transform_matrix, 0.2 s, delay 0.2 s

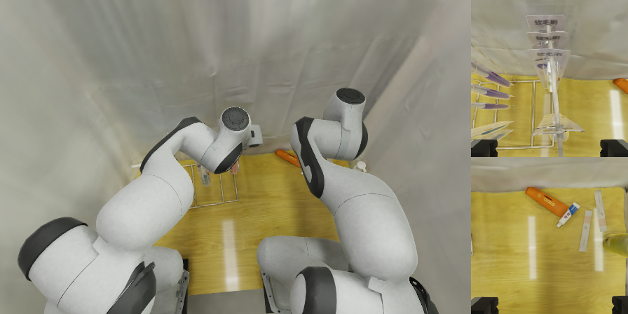R 329 -348 347, -2 0 -100, 3 -100 0, 78. L 377 -51 325, 26 3 -97, 9 -100 -1, 73. Camera -91 -42 1126, 48 -2 -88, -5 -100 -1
right matrix: 0.999 0.026 -0.021 0.329 0.026 -1.000 -0.005 -0.348 -0.021 0.004 -1.000 0.347; gripper: 0.078
left matrix: 0.962 0.088 0.258 0.377 0.082 -0.996 0.034 -0.051 0.260 -0.012 -0.966 0.325; gripper: 0.073

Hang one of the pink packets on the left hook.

right matrix: 0.999 0.027 -0.020 0.329 0.027 -1.000 -0.004 -0.348 -0.020 0.004 -1.000 0.347
left matrix: 0.960 0.114 0.255 0.387 0.110 -0.994 0.030 -0.056 0.257 0.000 -0.966 0.310
